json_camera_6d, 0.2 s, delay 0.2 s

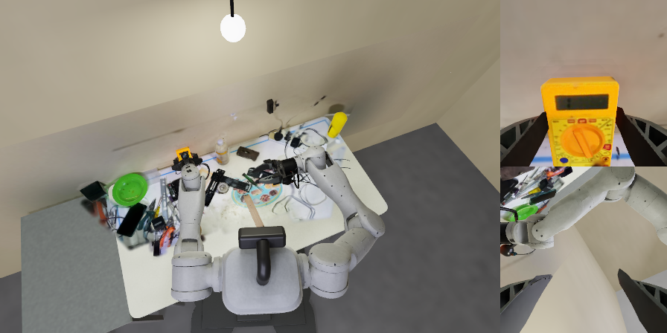R 23 39 1095, -96 25 -11, 22 47 -85, 82. L -337 -57 1409, -34 -46 82, 93 -29 23, 68. Camera 1313, 1 -48 -88
{"right": {"position": [0.023, 0.039, 1.095], "rotation": [0.161, 0.846, 0.508, 0.223, 0.470, -0.854], "gripper": 0.082}, "left": {"position": [-0.337, -0.057, 1.409], "rotation": [-0.133, -0.840, -0.526, 0.930, -0.288, 0.226], "gripper": 0.068}}

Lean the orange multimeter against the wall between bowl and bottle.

{"right": {"position": [0.023, 0.039, 1.095], "rotation": [0.161, 0.846, 0.508, 0.223, 0.470, -0.854], "gripper": 0.082}, "left": {"position": [-0.338, -0.058, 1.414], "rotation": [-0.131, -0.840, -0.527, 0.932, -0.286, 0.224], "gripper": 0.027}}
